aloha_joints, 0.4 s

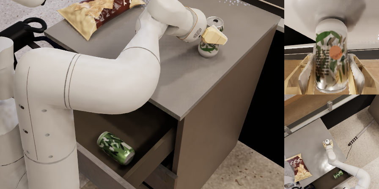R joints 0 7 27 97 -65 46 -98, 649 -229 70, 77 -28 -57, 35 94 0, 67. Camera -196 -593 758, 54 41 -74, 61 -79 0
[0.001, 0.128, 0.468, 1.686, -1.128, 0.797, -1.706, 0.42]

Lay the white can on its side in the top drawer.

[0.001, 0.076, 0.467, 1.641, -1.035, 0.838, -1.808, 0.38]
